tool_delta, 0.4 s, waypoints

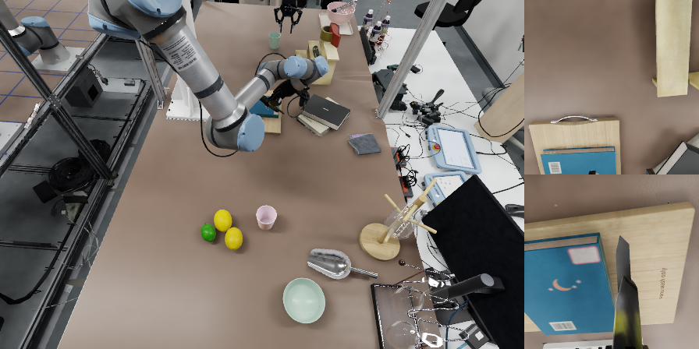R 58 860 1023, -65 75 15, -22 1 -98, 28. L 142 697 1372, -5 94 -33, 99 1 -11, 47. Camera 997, 3 82 57, 100 -3 0

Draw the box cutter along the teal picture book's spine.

R501532503509491476472 L500500500500500500501
